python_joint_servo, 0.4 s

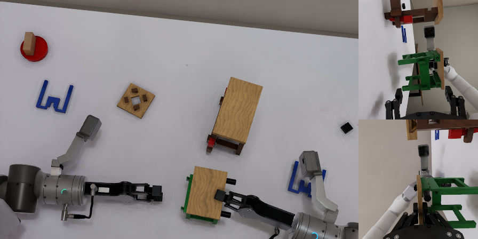R joints 38 57 -78 -95 128 32 35, 364 -9 114, 21 98 0, 0 0 -100, 7. L joints -34 57 74 -76 -102 40 -60, 358 106 70, 11 -99 -1, -4 -2 100, 72. Camera 188 36 993, 33 5 -94, 16 -99 0
right.servo_j([0.669, 0.998, -1.354, -1.658, 2.230, 0.558, 0.603])
right.gripper.move(0.007)
left.servo_j([-0.591, 0.992, 1.295, -1.331, -1.774, 0.695, -1.045])
left.gripper.move(0.072)

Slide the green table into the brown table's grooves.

right.servo_j([0.754, 1.034, -1.319, -1.390, 2.113, 0.766, 0.837])
right.gripper.move(0.000)
left.servo_j([-0.834, 0.865, 1.315, -1.151, -1.381, 0.634, -1.227])
